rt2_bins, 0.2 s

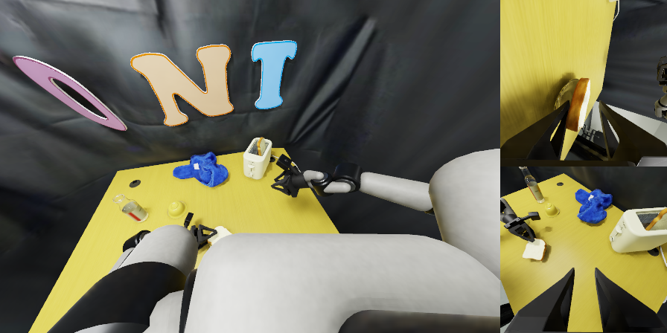R 405 -39 241, 36 68 -64, 89 -46 1, 32. L 269 220 56, 33 -85 -42, 15 -39 91, 48. Base. Camera 62 61 688, 70 0 -72, 1 -100 0

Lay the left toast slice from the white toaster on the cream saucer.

0 128 128 128 128 128 128 160 128 129 129 128 129 128 118 128 128 128
